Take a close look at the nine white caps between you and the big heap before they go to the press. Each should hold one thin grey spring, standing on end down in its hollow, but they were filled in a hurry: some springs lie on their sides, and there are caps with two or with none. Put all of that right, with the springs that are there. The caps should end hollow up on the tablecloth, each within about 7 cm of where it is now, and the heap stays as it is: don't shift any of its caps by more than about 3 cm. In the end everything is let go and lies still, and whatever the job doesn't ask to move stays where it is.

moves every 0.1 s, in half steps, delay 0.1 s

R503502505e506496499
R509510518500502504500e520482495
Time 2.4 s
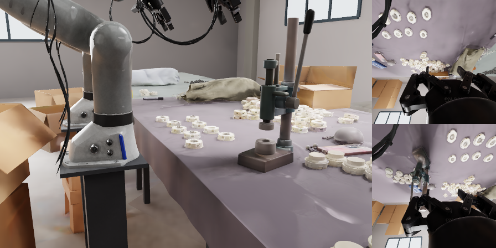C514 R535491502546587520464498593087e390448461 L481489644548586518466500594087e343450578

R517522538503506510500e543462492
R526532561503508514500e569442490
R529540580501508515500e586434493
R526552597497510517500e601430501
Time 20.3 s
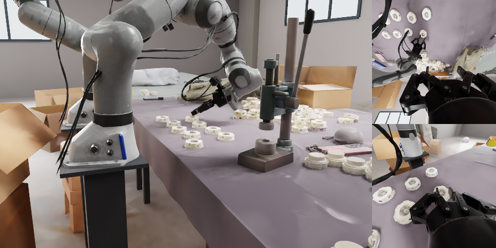C514 R506580621419555521528504596036e501470530 L481489644548586518466500594087e343450578

R444490447485518474500
R445498449485518474500
R465502466489510483500
R470502471489510483500
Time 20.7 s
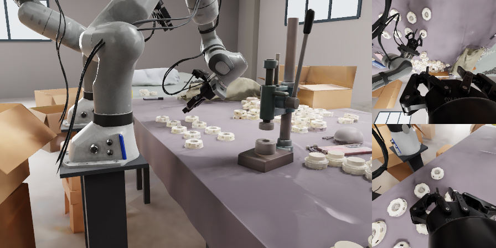C514 R495578611433570523539508592036e489450525 L481489644548586518466500594087e343450578

R471502470486516480500
R462502461484518472500
R461496471483518471500
R476500479484518472500
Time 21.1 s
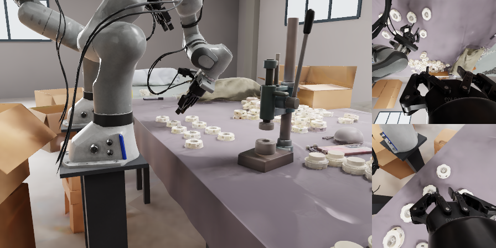C514 R489578606448583522551510585036e478440522 L481489644548586518466500594087e343450578

R481504476482516473500
R485504479482516473500
R484500486482518473500
R488502486482518473500
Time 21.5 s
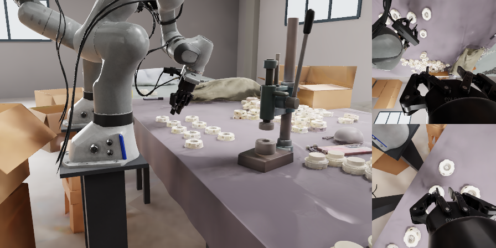C514 R486579602467593516564509576036e468434520 L481489644548586518466500594087e343450578

R490502485482516473500
R496500491489508483500
R496502491490508485500
R502504490489512483500
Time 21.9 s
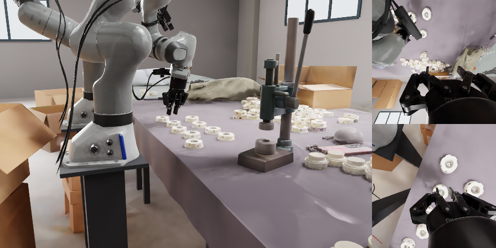C514 R484579599481598510572507569036e461432519 L481489644548586518466500594087e343450578

R494504492488510481500
R492504493488512481500
R504506489486516476500
R503506492488510481500
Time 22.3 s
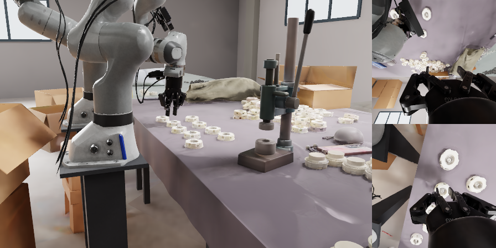C514 R484580597496600502579502562036e458432520 L481489644548586518466500594087e343450578

R496504500496502491500
R509502500
R507500501
hold
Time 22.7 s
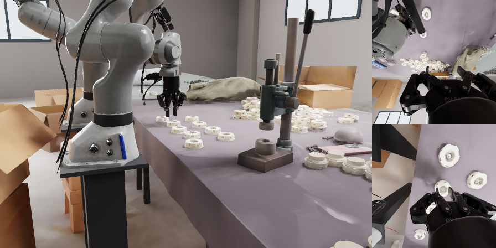C514 R483581597500600500580500561036e457432520 L481489644548586518466500594087e343450578

hold
hold
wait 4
R505510497
R511518495
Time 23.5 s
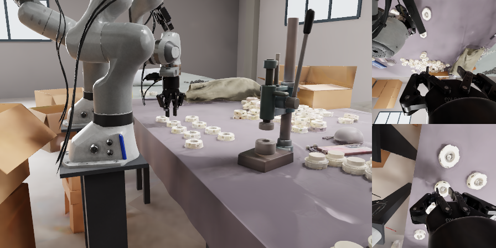C514 R483581597500600500579500561036e457433521 L481489644548586518466500594087e343450578

R513524495
R510520497
R506516499
R504514498
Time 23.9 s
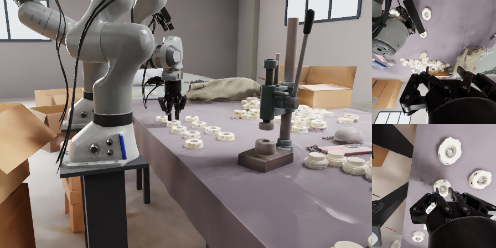C514 R485585596501600499579500561036e458434524 L481489644548586518466500594087e343450578

R500510500
R498506501
R496504502501500502464
R498504501501500502464
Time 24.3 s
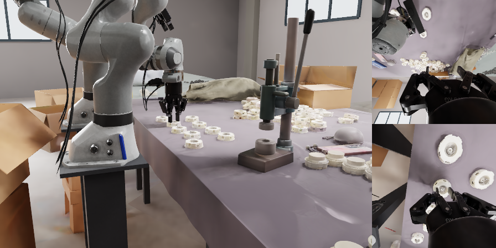C514 R486586596501600500579500561033e458435524 L481489644548586518466500594087e343450578

R498504501501500502468
R500506500500500500478
R500498500510502506485
R500490500517502512485
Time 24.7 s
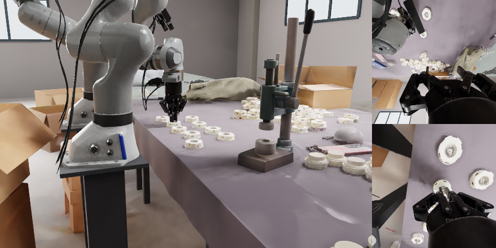C514 R486586596499600501580500560016e460434523 L481489644548586518466500594087e343450578

R500486496527504518485
R498484496532504520490
R495490498536504522490
R496494497536506522490
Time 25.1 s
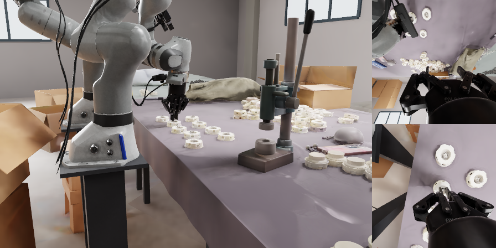C514 R486584596486597522582499557016e466433518 L481489644548586518466500594087e343450578

R496494502536506522490
R499494503535506520490
R499496503535506520490
R501494502537504520490
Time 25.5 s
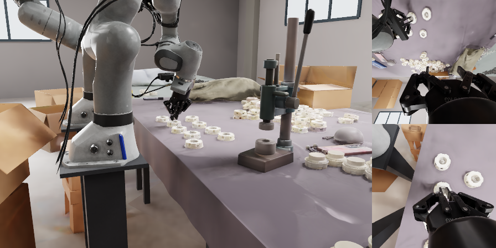C514 R486583596475587542584499553016e475434513 L481489644548586518466500594087e343450578

R497500499535504520490
R497502499535506520490
R499506498534506519490
R501506497534506519490
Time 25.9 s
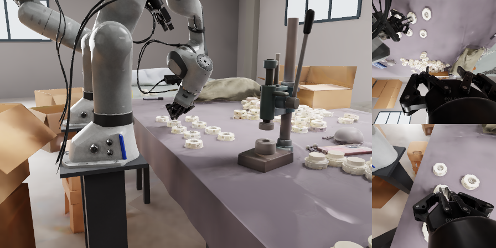C514 R485582596464566566587499549016e487438507 L481489644548586518466500594087e343450578

R499506498532506520490
R499508498532506520490
R500506500519504511521
R502502499505502502521
